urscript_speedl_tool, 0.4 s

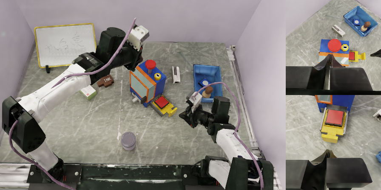R 203 859 423, -70 43 57, 63 -1 77, 0. L 16 639 551, 66 40 64, 69 0 -72, 0. Camera 938, 3 86 52, 100 -4 0

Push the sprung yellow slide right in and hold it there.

speedl(in_tool([0.001, 0.000, 0.000, 0.00, 0.00, 0.00]), a=5) # right
rq_move(255) # right
speedl(in_tool([0.062, 0.012, 0.044, 0.04, -0.17, -0.03]), a=5) # left
rq_move(255) # left
